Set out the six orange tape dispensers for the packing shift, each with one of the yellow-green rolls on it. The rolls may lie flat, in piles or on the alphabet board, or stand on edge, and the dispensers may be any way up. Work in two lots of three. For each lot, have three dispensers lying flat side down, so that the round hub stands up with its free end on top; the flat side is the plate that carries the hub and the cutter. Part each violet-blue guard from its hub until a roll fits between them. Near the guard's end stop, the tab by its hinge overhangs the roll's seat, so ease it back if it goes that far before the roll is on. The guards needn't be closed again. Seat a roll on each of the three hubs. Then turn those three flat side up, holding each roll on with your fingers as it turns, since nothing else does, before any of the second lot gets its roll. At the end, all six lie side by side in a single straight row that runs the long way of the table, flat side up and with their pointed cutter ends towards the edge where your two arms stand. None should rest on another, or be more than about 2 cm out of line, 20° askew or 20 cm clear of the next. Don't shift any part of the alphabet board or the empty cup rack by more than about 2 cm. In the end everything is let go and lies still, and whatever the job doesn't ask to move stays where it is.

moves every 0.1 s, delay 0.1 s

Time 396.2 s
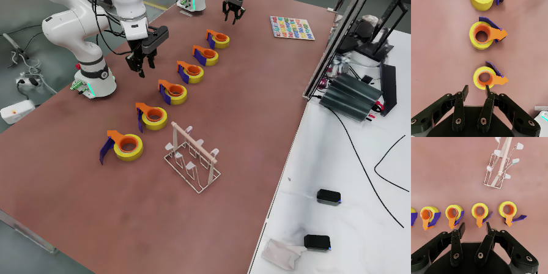C553 R455647436510600499451503413061e359555511 L551678604487599500412488546051e512548694

L499498504
L499497504
L499497504
L499497504
L500497504
L500497504
L500497504
L499497504
L499497503
L499497503
L499497503
L500497503
L500497503
L500497503
L500497503
L499497503
L499497503
L499497502
L500498502
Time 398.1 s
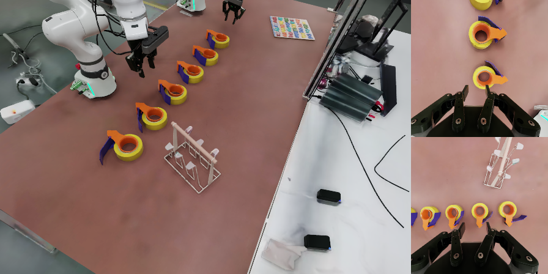C553 R455647436510600499451503413061e359555511 L551678604486599500412488546051e512548694

L500498502
L500499502
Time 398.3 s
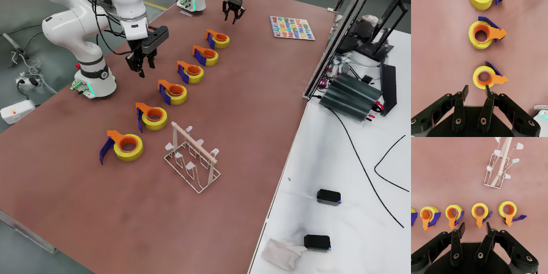C553 R455647436510600499451503413061e359555511 L551678604486599500412488546051e512548694

done
